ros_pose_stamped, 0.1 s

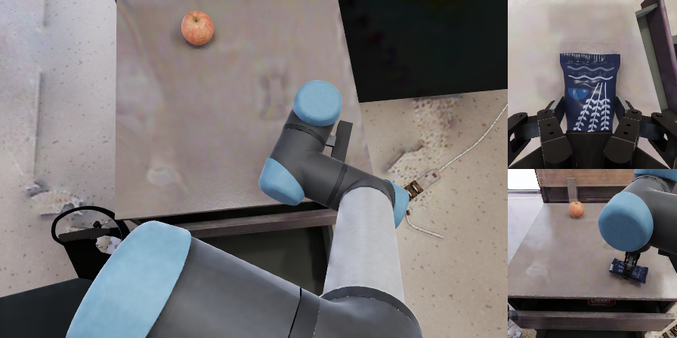R 427 -131 31, 0 -1 -100, -91 42 -1, 58. Camera 154 18 889, 30 -5 -95, -16 -99 0
pose: {position: {x: 0.4274, y: -0.1309, z: 0.0309}, orientation: {x: -0.540, y: 0.842, z: -0.004, w: 0.000}}
gripper: {position: 0.0583}

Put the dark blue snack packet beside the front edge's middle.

pose: {position: {x: 0.4283, y: -0.1309, z: 0.0200}, orientation: {x: -0.540, y: 0.842, z: -0.003, w: 0.000}}
gripper: {position: 0.0184}
